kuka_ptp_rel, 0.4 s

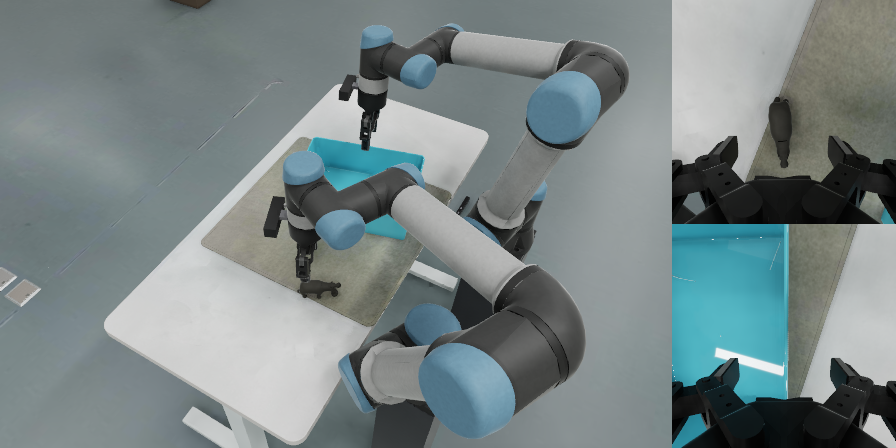R joints -190 -100 115 -102 -85 -29, 412 -166 127, -4 9 -100, 33 -94 -10, 85. L joints -204 -120 130 -100 -90 -50, 305 261 118, 0 0 -100, 44 -90 0, 85. Camera -148 824 1073, 37 -55 -75, -83 -56 0

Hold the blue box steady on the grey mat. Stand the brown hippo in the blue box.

L: PTP_REL {A1 -0.02, A2 -0.21, A3 1.11, A4 -1.04, A5 0.05, A6 -2.41}
